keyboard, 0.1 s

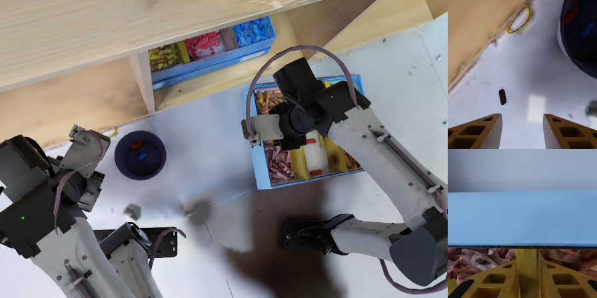R 246 701 124, -8 100 -4, -19 3 98, 12. L -162 661 26, -1 96 27, 92 12 -38, 31. Camera 794, 18 98 12, 98 -18 0

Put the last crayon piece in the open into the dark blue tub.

R> x5 L> a18 f15 s8 i1 q3 l2 z9
